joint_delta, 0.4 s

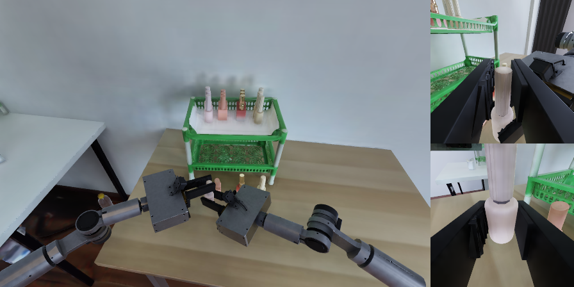R joints 152 -67 -122 -90 35 28 3, 634 17 85, 55 79 -27, 82 -57 0, 26. L joints 41 77 -63 -82 75 -18 -97, 634 18 153, 39 -92 -4, -92 -39 -1, 17. Base. Head 0 42. Camera 290 0 613, 74 0 -67, -1 -100 0

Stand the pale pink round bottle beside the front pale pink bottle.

R500500501499501500500522 L499499499499500502499496
